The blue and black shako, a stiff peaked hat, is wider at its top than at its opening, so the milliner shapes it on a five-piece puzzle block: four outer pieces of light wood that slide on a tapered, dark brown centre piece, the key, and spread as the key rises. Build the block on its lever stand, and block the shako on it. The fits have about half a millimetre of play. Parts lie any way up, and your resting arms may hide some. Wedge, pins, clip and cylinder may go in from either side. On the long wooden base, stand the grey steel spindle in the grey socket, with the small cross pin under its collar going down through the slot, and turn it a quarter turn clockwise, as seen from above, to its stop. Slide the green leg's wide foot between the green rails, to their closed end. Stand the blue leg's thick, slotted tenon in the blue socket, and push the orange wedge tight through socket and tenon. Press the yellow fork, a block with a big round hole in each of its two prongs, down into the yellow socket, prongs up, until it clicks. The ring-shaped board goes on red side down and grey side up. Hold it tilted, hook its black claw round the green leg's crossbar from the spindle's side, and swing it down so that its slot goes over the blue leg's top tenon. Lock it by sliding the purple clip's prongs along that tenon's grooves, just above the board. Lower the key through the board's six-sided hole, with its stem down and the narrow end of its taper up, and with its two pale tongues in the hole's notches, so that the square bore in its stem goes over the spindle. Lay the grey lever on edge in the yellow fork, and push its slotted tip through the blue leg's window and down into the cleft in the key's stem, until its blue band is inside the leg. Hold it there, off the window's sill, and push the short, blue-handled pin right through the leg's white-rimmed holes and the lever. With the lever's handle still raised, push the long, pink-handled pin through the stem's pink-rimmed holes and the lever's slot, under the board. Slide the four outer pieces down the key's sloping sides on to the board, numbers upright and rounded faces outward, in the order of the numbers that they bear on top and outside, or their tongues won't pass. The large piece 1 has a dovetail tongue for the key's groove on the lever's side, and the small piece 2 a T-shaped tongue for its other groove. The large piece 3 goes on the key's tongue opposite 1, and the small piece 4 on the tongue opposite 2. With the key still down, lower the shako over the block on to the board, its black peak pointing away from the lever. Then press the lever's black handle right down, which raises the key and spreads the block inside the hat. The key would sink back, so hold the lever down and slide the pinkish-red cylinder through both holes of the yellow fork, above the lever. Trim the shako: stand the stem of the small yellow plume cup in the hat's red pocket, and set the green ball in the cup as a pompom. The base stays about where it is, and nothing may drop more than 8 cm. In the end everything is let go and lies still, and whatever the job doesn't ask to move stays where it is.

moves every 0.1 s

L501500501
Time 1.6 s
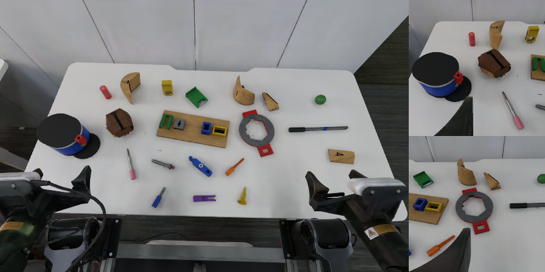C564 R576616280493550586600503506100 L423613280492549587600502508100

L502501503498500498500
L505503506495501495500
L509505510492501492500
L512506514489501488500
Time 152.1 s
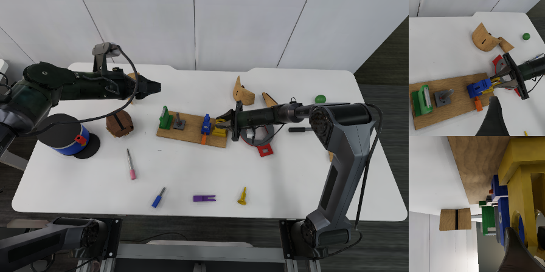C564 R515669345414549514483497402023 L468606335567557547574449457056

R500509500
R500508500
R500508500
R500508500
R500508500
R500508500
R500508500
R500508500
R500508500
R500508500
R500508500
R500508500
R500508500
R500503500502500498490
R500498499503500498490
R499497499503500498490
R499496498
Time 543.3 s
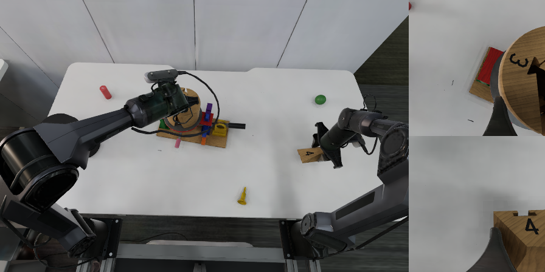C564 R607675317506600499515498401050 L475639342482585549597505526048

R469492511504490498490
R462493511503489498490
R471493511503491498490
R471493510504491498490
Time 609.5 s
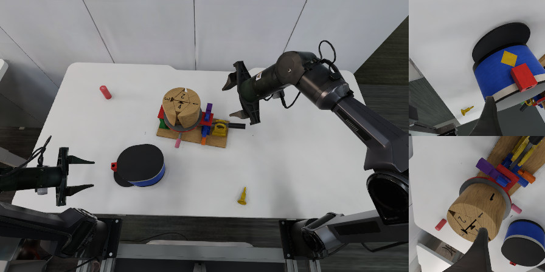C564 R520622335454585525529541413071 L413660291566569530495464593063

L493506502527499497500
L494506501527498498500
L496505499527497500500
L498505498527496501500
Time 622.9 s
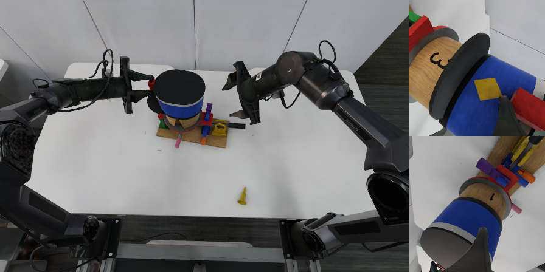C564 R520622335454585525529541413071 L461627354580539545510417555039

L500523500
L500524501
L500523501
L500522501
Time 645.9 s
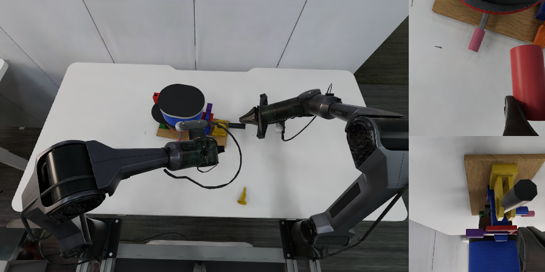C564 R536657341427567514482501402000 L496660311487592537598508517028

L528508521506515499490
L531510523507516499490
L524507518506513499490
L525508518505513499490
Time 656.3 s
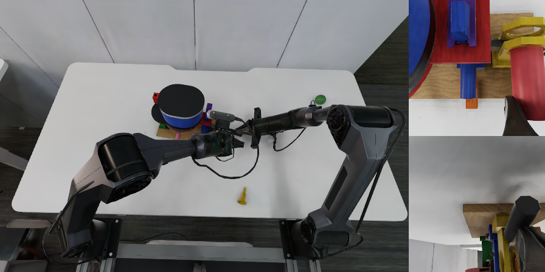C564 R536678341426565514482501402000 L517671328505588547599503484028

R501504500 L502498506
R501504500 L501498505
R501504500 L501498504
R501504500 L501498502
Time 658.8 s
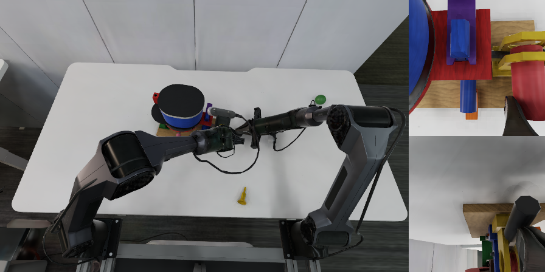C564 R536678341426565514482501402000 L517671332505588547599503484028

R501504500 L501499504
R501504500 L501499504
R501504500 L501499504
R501504500 L501499506
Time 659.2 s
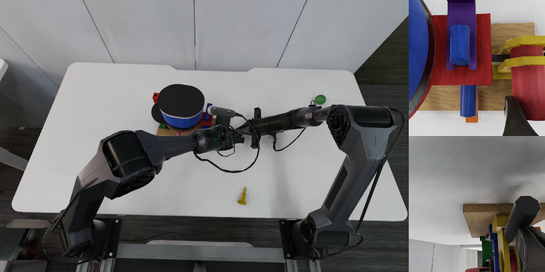C564 R536678341426565514482501402000 L518671333505588547599503484028

R501504500 L501499507
R501504500 L502499508
R501504500 L502499509
R501504500 L502499509
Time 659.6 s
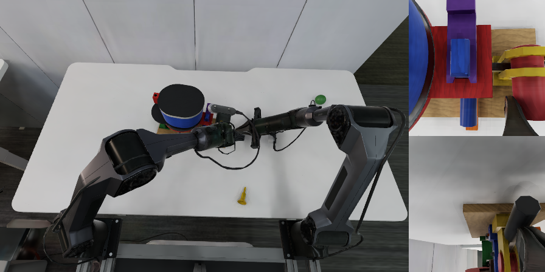C564 R536678341426565514482501402000 L518671335505588547599503484028

R501504500 L502498509
R501504500 L502498506
R501504500 L501498504
R501504500 L501498502
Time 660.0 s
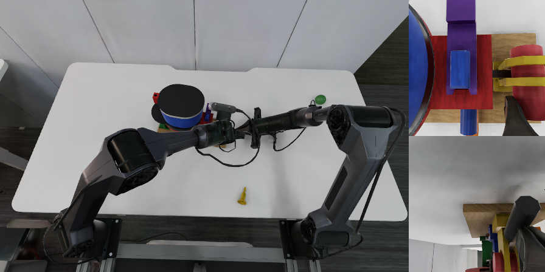C564 R536678341426565514482501402000 L518671336505588547599504484028

R501504500 L501498502
R501504500 L501498502
R501504500 L501498502
R501504500 L501498502
R501504499 L501498501
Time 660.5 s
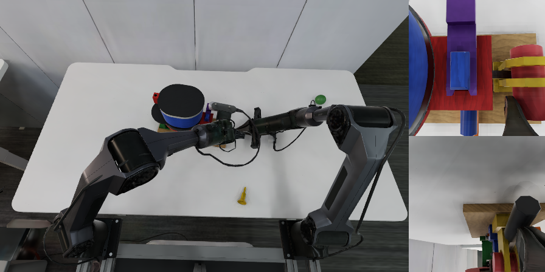C564 R536678341426565514482501402000 L518671337504588547599504484028

R501504500
R501504500
R501504499
R501504500
R501504500
R501504499
R501504499
R501504499 L500499499500500498490
R501504499 L501499498500501496490
R501504500 L500500497499501496490
R501504499 L500501496499501497490
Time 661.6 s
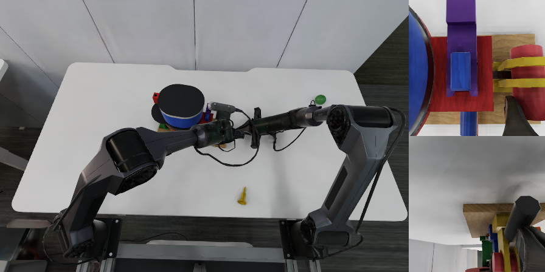C564 R536678341426565514482501402000 L518671337506588547599502483028

R501504499 L500501496
R501504499 L500501496
R501504499 L501502496
R501504499 L501502496
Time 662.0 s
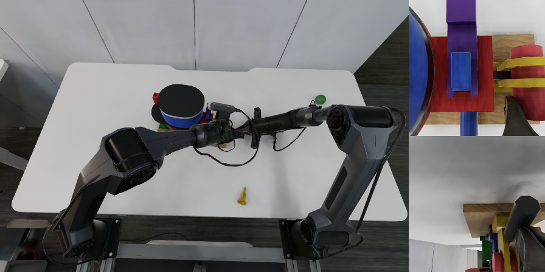C564 R536678341426565514482501402000 L518671337507588547598501483028

R501504500 L501502497
R501504500 L501502497
R501504499 L501502498
R501504499 L500502499
R501504500 L501501500
R501504499
R501504499 L501501501
R501504500
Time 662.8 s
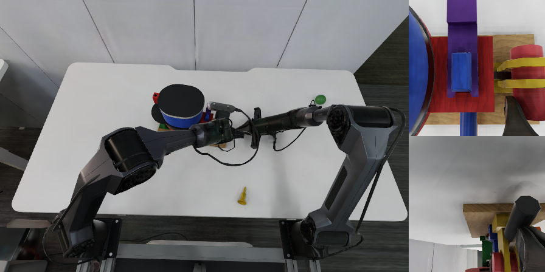C564 R536678341426565514482501402000 L518671337507588546599501483028

R501504499
R501504499
R501504499
R501504499
R501504499
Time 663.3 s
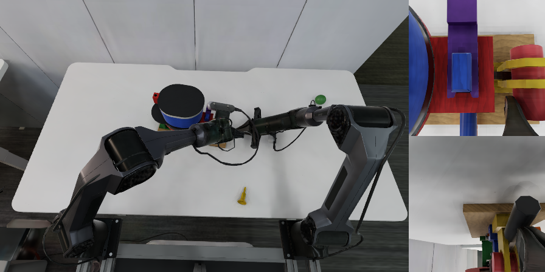C564 R536678341426565514482501402000 L518671337508588546599500483028

R501504500
R501504499
R501504499
R501504500
R501504499
R501504499
R501504499
R501504499
R501504499
R501504499
R502500500
R503496500
R504493500 L500501500500500500514
R504490500 L500501500500500500510
R504487500 L500501500500500500508
R503485501 L498503498
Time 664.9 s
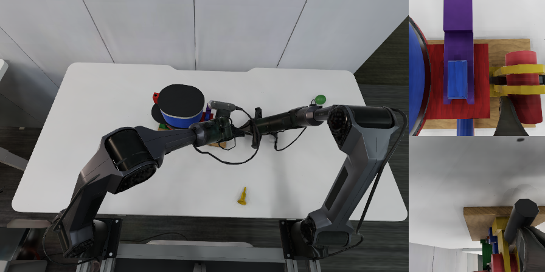C564 R537678341428568514482500402000 L519671338509588547599499483037

R502484501 L497503498
R500481501 L497503498
R499479500 L497503498
R498478500 L497503498
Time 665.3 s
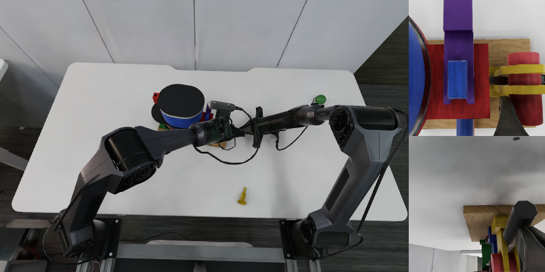C564 R538677340429569513482501402000 L519671338509588547599499483037

R498481500501500503500 L497503498
R497484500501500503500 L498502499
R497485500501500503500
R497485500501499503500
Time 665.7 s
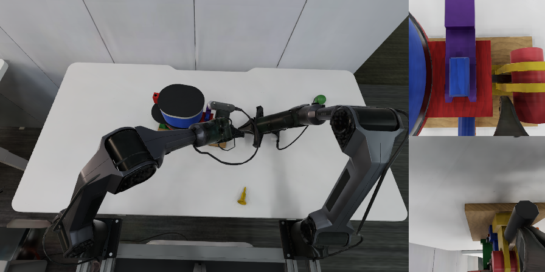C564 R538676341429569514482501402000 L519671337509588546599499483037

R497484500501499503500
R497487499501499503500
R497491499
R498495499
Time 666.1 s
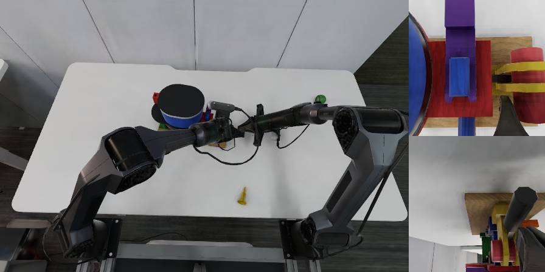C564 R537673341428568514483502402000 L519671337509588546599500483037

R499498499
hold
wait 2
L500491494
L499482488
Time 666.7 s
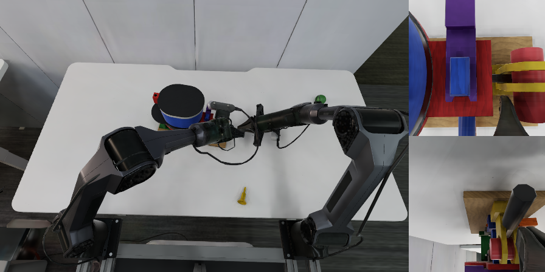C564 R537672340427567514483501401000 L518671337508588546599500483037

L497473485
L498467481
R506489499 L493465479
R511477498 L487465477
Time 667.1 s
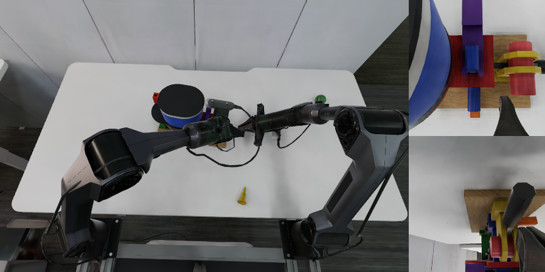C564 R538670341427567514482502402000 L516661332508588547599500484037

R509474493500498500500 L480466479500499500500
R505476488501495499500 L475467481
R501480485501493499500 L474470483499498500500
R495486481503490498500 L470472486499498499500
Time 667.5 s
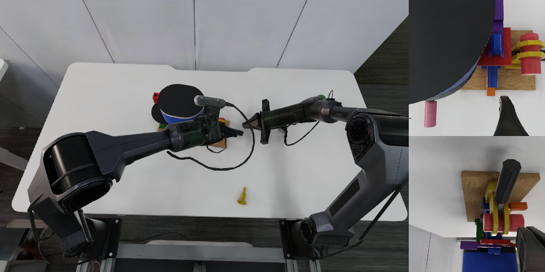C564 R539662338427567512487504401000 L507650327507588547599500485037

R491490478505487498500 L467474488499497499500
R488493476507485497500 L464475490499497499500
R490496483505488498500 L475484494
R490498482505487497500 L474486496500497500500
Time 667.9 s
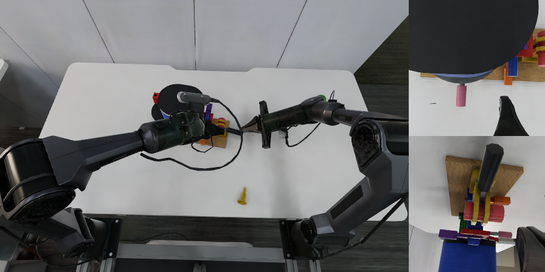C564 R537659332427567508498509400000 L497643324505588547599500489037

R490499481506486497500 L469486496500496500500
R488499478507484497500 L465484497499496499500
R488499477508483497500 L461484501499495499500
R489499477508483497500 L460485503499495499500
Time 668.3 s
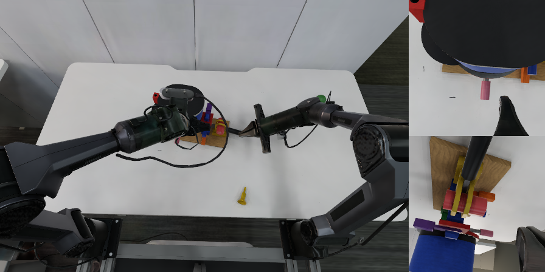C564 R534658326428569502513516402000 L485638324503588547600500494037

R490499478508482497500 L459487504499494500500
R493500484506487498500 L473491502500496500500
R493501484506487498500 L473492507500496499500
R493501483506486498500 L470492512500495499500
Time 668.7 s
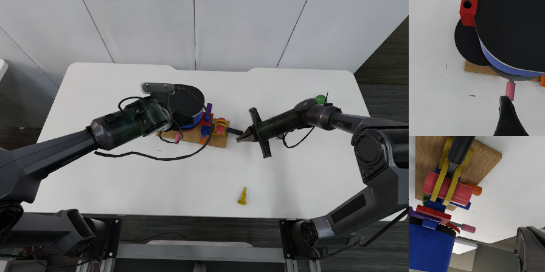C564 R532658321429570497525521405000 L475635326500588547600501499037

R492501480507484498500 L465491516500494499500
R494501485506487498500 L476492512500496499500
R495501485506487498500 L478493514501497499500
R495501484507486498500 L476493519501496498500
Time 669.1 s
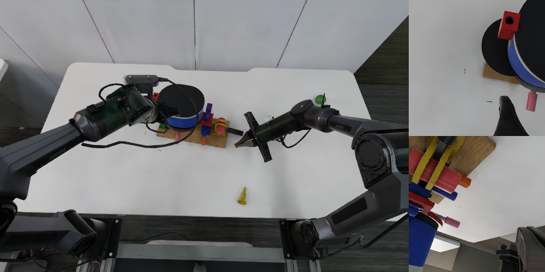C564 R530657316431571491539527412000 L463633331496589546600502507037

R494501481507484498500 L471491525501495498500
R495502485506487498500 L481491520502496498500
R495502484506486498540 L483491522503497498500
R495502482508484498540 L480493525503497498500
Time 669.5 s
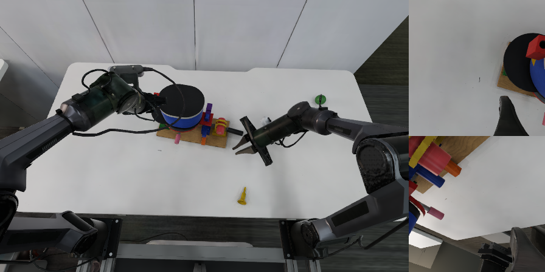C564 R529657311433573487551532420021 L454631338493588547599501513037

R496502482508484498540 L480494526502497498500
R496502480509481498524 L479494524502497498500
R496503477510478498510 L479493523503497498500
R497504475511476499500 L482493518503498498500
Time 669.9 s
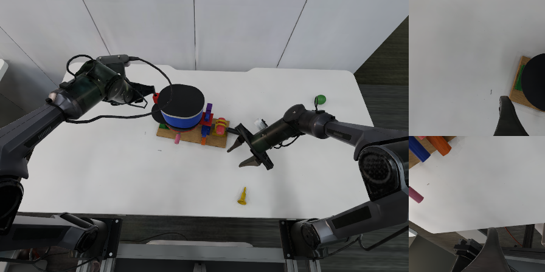C564 R528657305436575482563537432054 L446629344491588547598501517037

R497504474512475499500 L485493513503498499500
R498504475512475499500 L494495509
R499504476512474499500 L500496506
R500504477512474499500 L503497505
